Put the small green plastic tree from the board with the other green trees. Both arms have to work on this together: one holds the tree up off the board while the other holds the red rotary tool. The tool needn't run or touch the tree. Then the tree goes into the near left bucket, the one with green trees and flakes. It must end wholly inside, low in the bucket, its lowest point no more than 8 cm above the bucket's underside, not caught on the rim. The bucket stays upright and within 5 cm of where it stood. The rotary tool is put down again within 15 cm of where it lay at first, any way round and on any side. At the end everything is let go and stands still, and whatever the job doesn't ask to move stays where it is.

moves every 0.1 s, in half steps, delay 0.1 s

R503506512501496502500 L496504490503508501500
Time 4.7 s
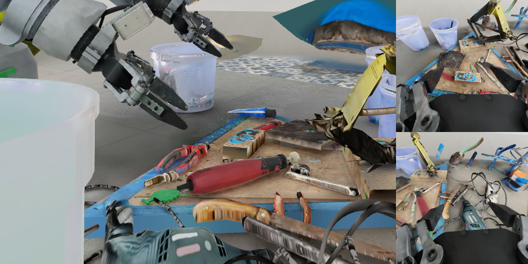C517 R501547419580560501503498400102e352486405 L519540525581555479474501403101e375489575

R503514524499492503500 L494510483506516501500
R507530552499482506489 L486522466511532503489
R511544574498474508488 L481532451515544505489
R513548584499470510480e556510458 L477536444518550505481
R514550586499468510487e565510457 L477536441518552505487e586476576
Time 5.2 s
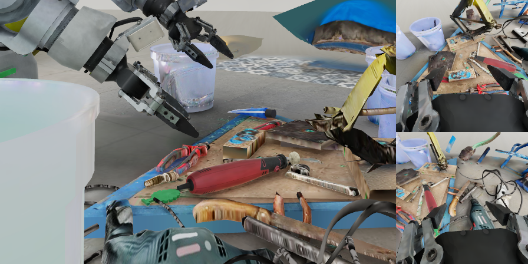C517 R502553431576563512517498401090e358488402 L515545516572560463450507414090e383487586

R514552586497466511487 L477538441518554505486e596476567
R512552587497468511493 L477536441517554504492
R514550586496470509495 L477536441517554504500
R514552586499470510500 L477538441519554504500
R513546577499472510500e576514490 L482532450517546504500
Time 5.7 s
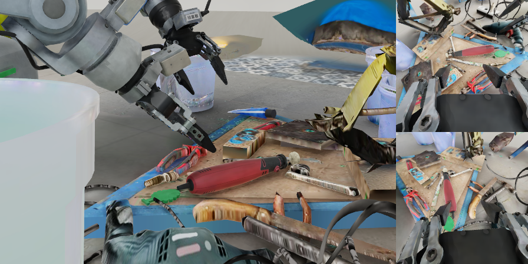C517 R505566453564570531544500410074e374492396 L507554500545570444415515450074e405483598

R513538563497476507500e572510490 L487526456514540503500
R508528547499482506500 L491520470510530501500
R506522532499488506500 L497512481506520501500
R502510515499494503500 L497508492504510502500
R502504506 L503504498
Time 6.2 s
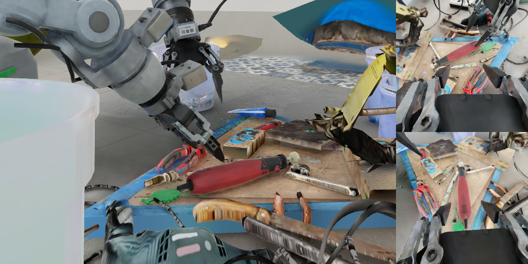C517 R507574466554574540558502419074e387494395 L504559492527576440404516477074e421483598

hold
Re505496492
Re505496492
hold
hold
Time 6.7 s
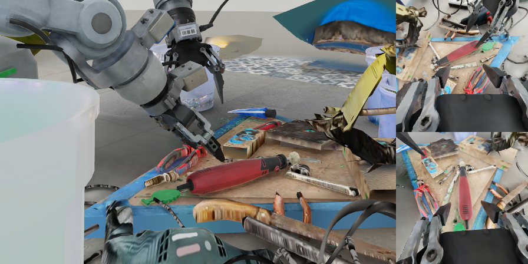C517 R507574467554574541559502419074e389494395 L504560491526576441404516478074e422483598

hold
R508508505499498498495
R515518509499498498495
R524532520500498500492
R530542526501496502495
R531542523
